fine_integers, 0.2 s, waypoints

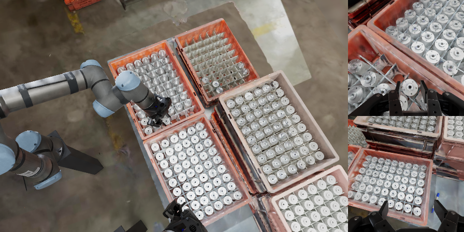R 375 -362 420, 52 2 -85, 0 -100 -2, 88. L 540 -7 220, 20 -43 -88, -91 -42 0, 42. Camera 370 -273 1265, 19 24 -95, 78 -63 0
37550,-36177,41995,-30031,18,-8430,8758,54000,-690,21997,23729,-15160,5932,4151

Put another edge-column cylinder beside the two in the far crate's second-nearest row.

37551,-36177,41997,-30031,18,-8430,8760,54022,-705,21276,23751,-15148,5863,4096
